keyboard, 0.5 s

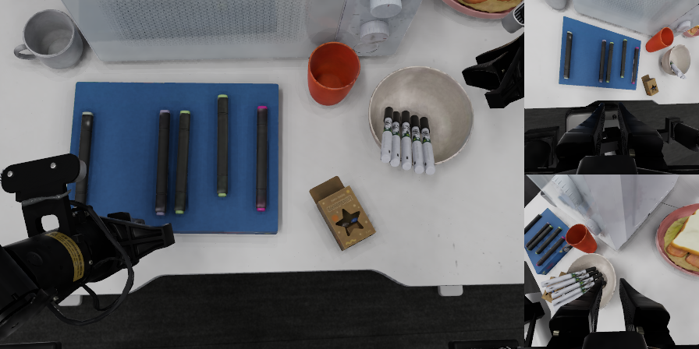R 285 723 311, -54 80 25, 70 26 67, 27. L -147 644 86, 25 92 32, 95 -30 11, 21. Camera 856, 0 97 23, 100 0 0

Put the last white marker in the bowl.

-
